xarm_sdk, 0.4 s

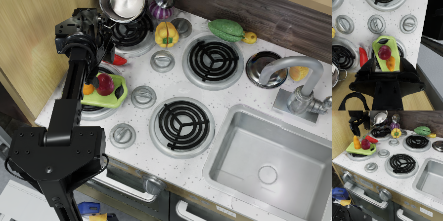R 308 168 121, -1 1 -100, -100 -3 1, 50. Camera -5 -132 850, 37 19 -91, 45 -89 0
arm.set_servo_cartesian([307.9, 168.0, 121.5, 179.5, 0.6, -88.2])
arm.set_gripper_position(839)

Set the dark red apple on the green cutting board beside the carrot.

arm.set_servo_cartesian([307.8, 158.1, 144.3, 179.7, 0.5, -88.5])
arm.set_gripper_position(847)
